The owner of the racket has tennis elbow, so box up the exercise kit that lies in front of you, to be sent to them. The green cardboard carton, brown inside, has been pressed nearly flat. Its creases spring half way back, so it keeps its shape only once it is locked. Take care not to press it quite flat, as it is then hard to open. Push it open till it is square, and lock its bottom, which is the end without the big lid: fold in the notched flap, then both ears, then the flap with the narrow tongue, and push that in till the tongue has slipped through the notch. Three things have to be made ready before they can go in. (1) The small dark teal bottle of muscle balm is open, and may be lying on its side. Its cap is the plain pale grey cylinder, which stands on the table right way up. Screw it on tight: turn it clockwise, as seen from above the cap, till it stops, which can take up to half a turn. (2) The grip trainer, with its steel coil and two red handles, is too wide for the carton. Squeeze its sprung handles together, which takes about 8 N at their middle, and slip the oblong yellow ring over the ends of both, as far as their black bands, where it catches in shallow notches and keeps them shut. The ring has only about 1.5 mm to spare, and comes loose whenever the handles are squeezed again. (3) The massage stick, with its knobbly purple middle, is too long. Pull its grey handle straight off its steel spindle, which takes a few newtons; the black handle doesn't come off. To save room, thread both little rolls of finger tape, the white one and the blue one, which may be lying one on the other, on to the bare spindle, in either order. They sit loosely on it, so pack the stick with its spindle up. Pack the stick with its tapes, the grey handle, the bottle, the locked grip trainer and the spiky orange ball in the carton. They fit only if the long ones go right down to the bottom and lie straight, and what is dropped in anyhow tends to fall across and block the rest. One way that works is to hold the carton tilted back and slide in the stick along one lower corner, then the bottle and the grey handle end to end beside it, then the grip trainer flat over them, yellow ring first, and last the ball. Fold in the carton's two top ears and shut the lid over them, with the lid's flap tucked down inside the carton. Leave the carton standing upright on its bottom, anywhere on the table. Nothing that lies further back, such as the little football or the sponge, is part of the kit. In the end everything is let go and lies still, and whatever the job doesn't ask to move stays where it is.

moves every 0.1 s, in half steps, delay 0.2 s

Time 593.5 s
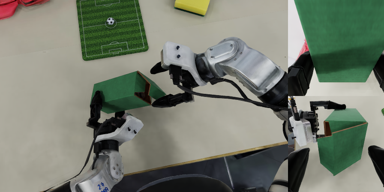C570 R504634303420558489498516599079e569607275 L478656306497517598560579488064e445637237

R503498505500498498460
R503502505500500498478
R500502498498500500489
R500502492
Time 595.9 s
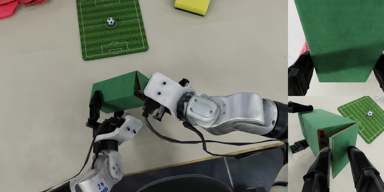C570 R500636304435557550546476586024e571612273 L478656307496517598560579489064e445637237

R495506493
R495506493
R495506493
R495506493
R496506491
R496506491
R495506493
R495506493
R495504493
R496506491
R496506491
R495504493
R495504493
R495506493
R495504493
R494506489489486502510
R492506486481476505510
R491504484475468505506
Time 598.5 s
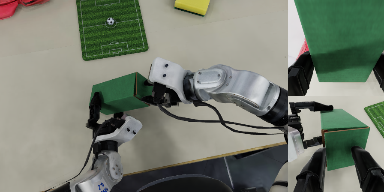C570 R499638303422562514518501598034e571610274 L477657306495519598559580488064e445637237

R534472482495494503500 L506492503
R549460479496494501500 L502494502
R555456488 L491502502
R534472490 L488506500499496506490
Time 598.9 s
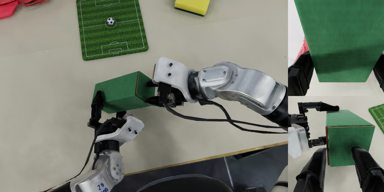C570 R503634301422561511515502599034e573608272 L480655306499517599562578488064e445637237

R514486492 L488506500499496506490
R499496494 L487506502499496506490
L488506500499496506490
L488506500499496506490
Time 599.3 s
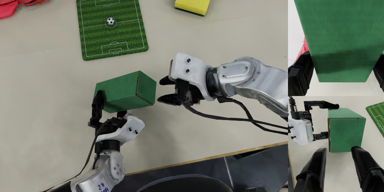C570 R508630300421561509514503599034e577605269 L480655306499517599562578488064e445637237

L488506500499496506490
L488506500499496506490
L488506500499496506490
L488506500499496504490
L490506500
L494504501
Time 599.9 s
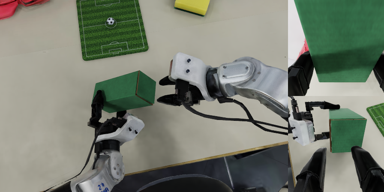C570 R507630300421561509514503599034e577605269 L479655307498516599561578488064e445637237

L496502501
L496502499
L496502499
hold
L496502499
L496502499
L496502499
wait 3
R531500498 L498504502498498487490
R560500495 L498506502499496475490
R556498494 L499506504499496473490
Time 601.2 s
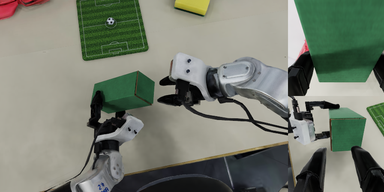C570 R509631299421561509514504599034e578604267 L478656306497517599562578489064e445637237

R552494492 L504506503499498471490
R561494491 L506506503498498465490
R556496496 L506506503498500469490
R549492497 L507502503500500469490
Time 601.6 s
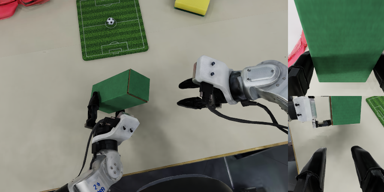C570 R520631298422562509515505599034e583601261 L477657307496517598572569491064e445638234

R551494497 L507502503500500469490
R555496498 L506506503498498469490
R535496498 L507504503498500477490
R516498499 L508504501499500471490
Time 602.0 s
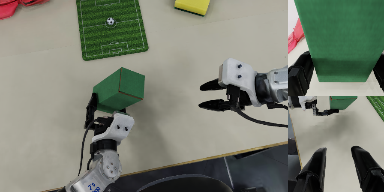C570 R530631297422561509514504599034e586597253 L478657307497518598582556492064e445640232

R504500501 L508506501499498463490
L507510503498498455490
R504502501 L507508505499498453490
R504502501 L506510503499498451490
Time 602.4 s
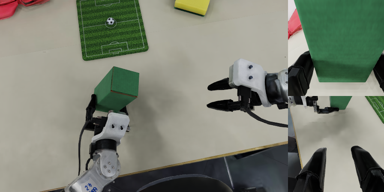C570 R533630297421561509513503599034e586595251 L478659307499518598592539494064e446641229

R504502501 L507510503499496451490
R504504501 L507512503500496455490
R502504500 L507514503501498462490
R504504501 L506514503500500469490
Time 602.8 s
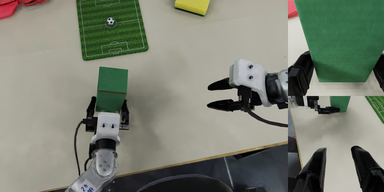C570 R533630297421561509513503599034e586595251 L478661308500519598599514497064e448644227

R504502501 L506514501500502480490
R504504501 L508514501500502488490e516512493
R504504501 L510516500500502492490
R504502501 L508514500
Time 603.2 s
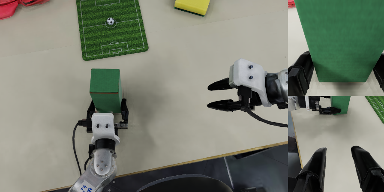C570 R533630297421561508513503599034e586595251 L478663308501519598600503499064e450645226

R504502501 L509512498
R504504501 L509512496
R504504501 L509512496
R504504501 L509512496
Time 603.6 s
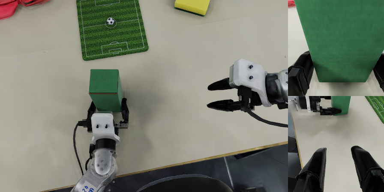C570 R533630297421561508513503599034e586595251 L478663309501517599600501499064e452646225

R502502500 L509512496
R504502501 L509510496
R504502501 L509512496
R504502501 L509510496
R502504500 L509510496
R502502500 L509510496
R502502500 L509510496
L509510496
R502502500 L509510496
R502502500 L507510495
L507508497
L507508497
L507508495
L505508495
L505508497
L505508497
L505508497
L505508497
L505508497
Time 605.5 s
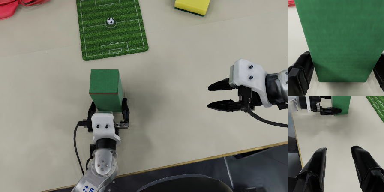C570 R533630297421561508513503599034e586595251 L478663309501517599600501499064e452647225

L505508497
L505508497
L505508497
L505508497498502500519
L505508497498502500519
L503506496498500500515
L495488503
L497486506
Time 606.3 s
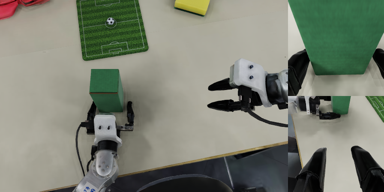C570 R533630297421561508513503599034e586595251 L479666308503520598600501497080e452647224

L497486506
L497486506
L497484506506498499500
L497484506506498499500
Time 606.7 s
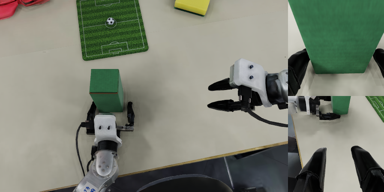C570 R533630297421561508513503599034e586595251 L479667308503521598600501497081e452646223

L497474481506498499500
L496466457506498499500
L498458445506500499500
L499456453508500500500
L501460464508500500500
L500468480508500500500
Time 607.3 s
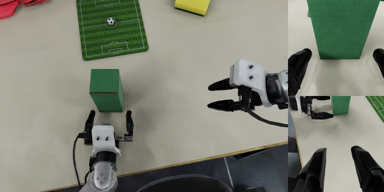C570 R533630297421561508513503599034e586595251 L479665300502522597600500497081e450645219

L499472484508500500500
L497476483508500501500
L495476481508498501500
L497476485508498501500
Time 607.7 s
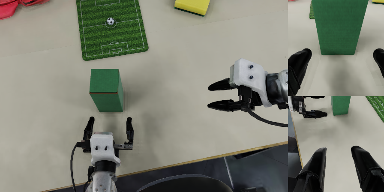C570 R533630297421561508513503599034e586595251 L479662294503522598600500497081e448643214

L497476485506500501500
L496478487506500501500
L496478487506500499500
L498480489506498499500
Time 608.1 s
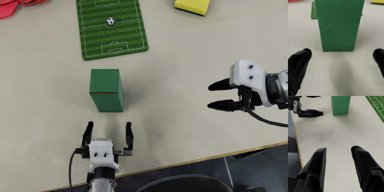C570 R533630297421561508513503599034e586595251 L479660291503521598600500497081e447642212

L497482495506498501500
L498484500506500501500
L496488501
L498488502506500501500
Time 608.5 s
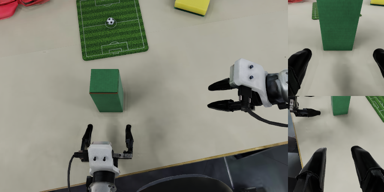C570 R533630297421561508513503599034e586595251 L479659290503521598600500497081e446641211

L498488502506498501500
L496488501506498499500
L498488502
L498488502
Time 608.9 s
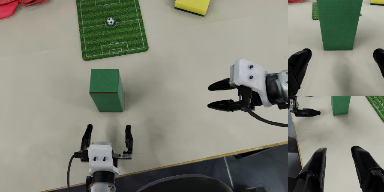C570 R533630297421561509513503599034e586595251 L479659290503521598600501497081e446641211

L496490501
L498488502
L496488501
L498490502
L498490502
L498490502
L498490502
L498490502
L498488502
L498488502
L498490502
L498490502
L498492502
L498492502
L498492502
L498492502
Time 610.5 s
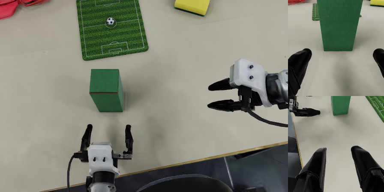C570 R533630297421561509513503599034e586595251 L479659290503520598600500497081e446641211

L498492502
L498494502
L498494502
L498494502
L498494502
L498494502
L498494500
L498496500
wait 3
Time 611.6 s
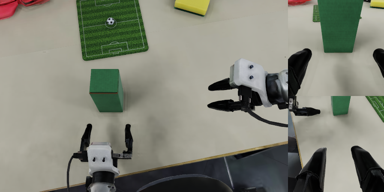C570 R533630297421561509513503599034e586595251 L479658290502519598600500498081e446641211

hold
hold
hold
hold
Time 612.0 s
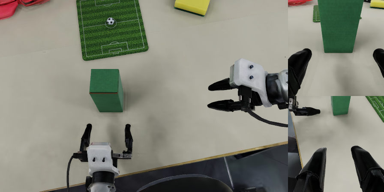C570 R533630297421561509513503599034e586595251 L479658290502518598600500498081e446641211

done
